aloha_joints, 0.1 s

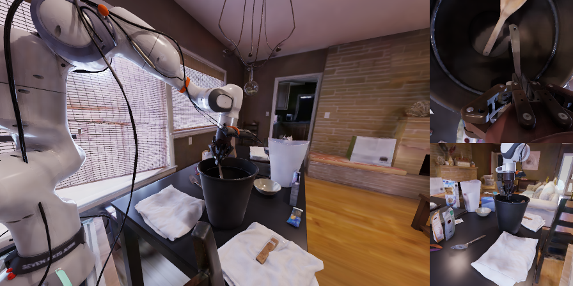R joints -31 9 18 -109 2 109 -86, 542 -106 280, -13 12 -98, -95 26 16, 12. Camera 89 -526 510, 69 69 -22, 70 -71 1
[-0.533, 0.161, 0.321, -1.901, 0.032, 1.896, -1.509, 0.14]

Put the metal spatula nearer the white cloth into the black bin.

[-0.546, 0.197, 0.316, -1.979, 0.061, 2.024, -1.558, 0.00]
